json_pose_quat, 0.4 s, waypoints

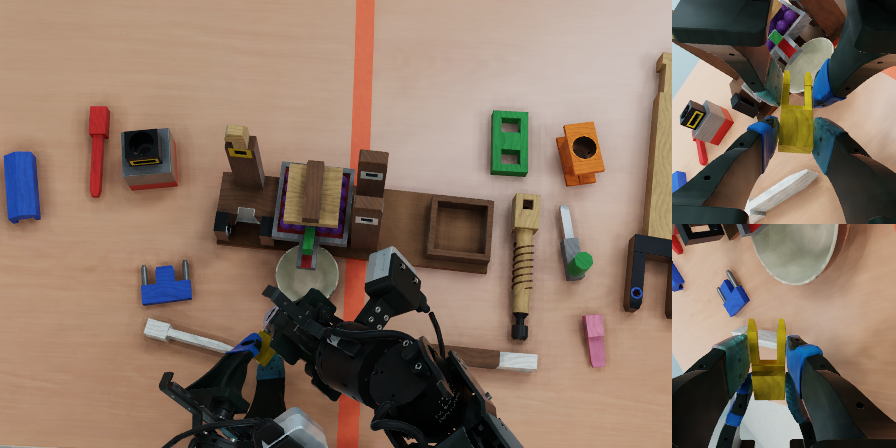R 202 56 65, 37 58 -72, -41 -59 -69, 19. L 177 74 64, 91 -26 -30, -40 -59 -70, 19. Camera 44 4 914, 29 1 -96, 3 -100 0
{"right": {"position": [0.202, 0.056, 0.065], "rotation": [0.360, -0.887, 0.273, -0.098], "gripper": 0.019}, "left": {"position": [0.177, 0.074, 0.064], "rotation": [0.157, -0.688, 0.423, -0.568], "gripper": 0.019}}

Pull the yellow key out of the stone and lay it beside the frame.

{"right": {"position": [0.201, 0.057, 0.064], "rotation": [0.359, -0.887, 0.272, -0.098], "gripper": 0.000}, "left": {"position": [0.176, 0.074, 0.064], "rotation": [0.157, -0.688, 0.424, -0.568], "gripper": 0.035}}
